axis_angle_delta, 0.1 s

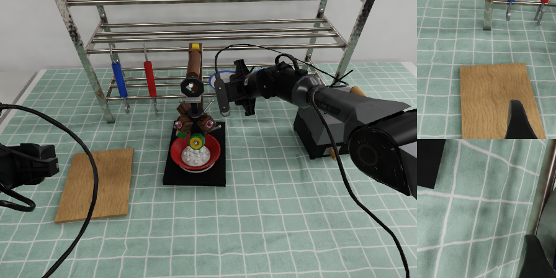R 598 -55 92, 73 27 -63, 59 21 78, 28. L 268 287 227, 82 -2 -57, -2 -100 1, 34. Camera 0 29 528, 69 -2 -72, -3 -100 -1

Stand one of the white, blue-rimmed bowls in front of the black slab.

right position: -0.1 -0.4 -0.3; rotation: -0.75 0.63 -0.20 1.1; gripper: 2.6
left position: -2.4 0.4 -1.0; rotation: 0.19 0.96 0.21 2.7; gripper: 3.5
